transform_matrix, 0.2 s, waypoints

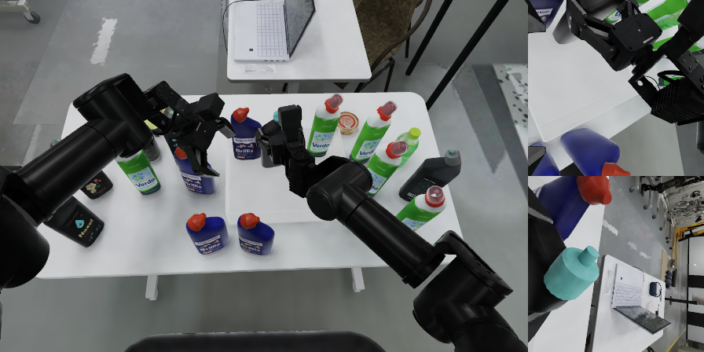R 658 -65 157, 87 21 -44, 23 -97 0, 82. L 542 54 200, -20 -63 -75, -95 30 0, 107. Camera 146 -7 851, 47 -3 -88, -2 -100 2
right matrix: 0.426 0.234 0.874 0.658 0.102 -0.972 0.210 -0.065 0.899 -0.001 -0.438 0.157; gripper: 0.082
left matrix: -0.229 -0.953 -0.197 0.542 -0.717 0.302 -0.628 0.054 0.658 -0.003 -0.753 0.200; gripper: 0.107

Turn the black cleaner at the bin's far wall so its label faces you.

right matrix: 0.388 0.384 0.838 0.638 0.167 -0.923 0.345 -0.050 0.906 0.006 -0.422 0.165; gripper: 0.041
